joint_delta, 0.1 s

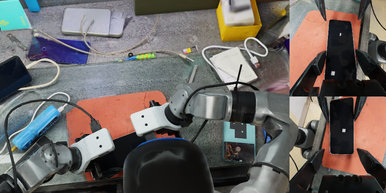R joints -82 -50 66 -23 49 52 47, 214 0 49, -15 46 -87, 97 25 -4, 82. L joints -28 98 -43 -42 -59 17 -27, 193 91 30, 20 -70 -68, -96 -27 0, 70. Camera -68 46 882, 42 -5 -90, -11 -99 0

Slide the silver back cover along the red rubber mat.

R611452475532459315519501 L500500500500500500500460
